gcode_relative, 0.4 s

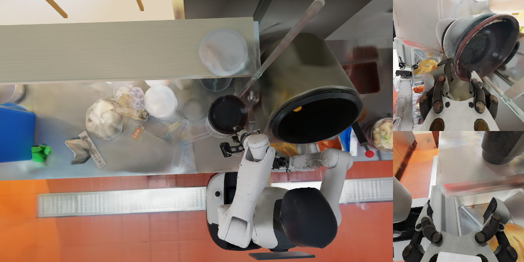R 262 -49 73, 12 94 -33, 99 -12 0, 121. L 430 202 504, 34 22 -92, 83 38 40, 31. Camera 367 400 1579, 7 0 -100, -3 -100 0

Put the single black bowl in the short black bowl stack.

T2 G91 G1 X-37.8 Y-17.2 Z14.9 A-0.1 B-0.1 C0.0 S32.0
